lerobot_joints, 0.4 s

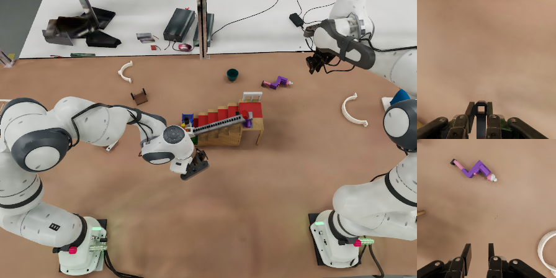R joints -24 16 30 -100 -7 113 -11, 621 -480 286, 0 1 -100, 35 -94 -1, 27. L joints -21 23 -36 -135 32 159 71, 275 52 64, 4 -14 -99, -46 88 -14, 21. Camera -157 -10 1206, 44 0 -90, -2 -100 -1
{"right_j1.pos": -23.6, "right_j2.pos": 15.8, "right_j3.pos": 29.9, "right_j4.pos": -100.3, "right_j5.pos": -7.2, "right_j6.pos": 112.9, "right_j7.pos": -11.5, "right_grip.pos": 31, "left_j1.pos": -21.1, "left_j2.pos": 23.0, "left_j3.pos": -35.6, "left_j4.pos": -135.0, "left_j5.pos": 32.2, "left_j6.pos": 158.6, "left_j7.pos": 70.9, "left_grip.pos": 23}

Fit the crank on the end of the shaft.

{"right_j1.pos": -23.6, "right_j2.pos": 15.8, "right_j3.pos": 29.9, "right_j4.pos": -100.3, "right_j5.pos": -7.2, "right_j6.pos": 112.9, "right_j7.pos": -11.5, "right_grip.pos": 30, "left_j1.pos": -38.3, "left_j2.pos": 14.2, "left_j3.pos": -21.1, "left_j4.pos": -139.4, "left_j5.pos": 65.8, "left_j6.pos": 156.7, "left_j7.pos": 43.3, "left_grip.pos": 0}
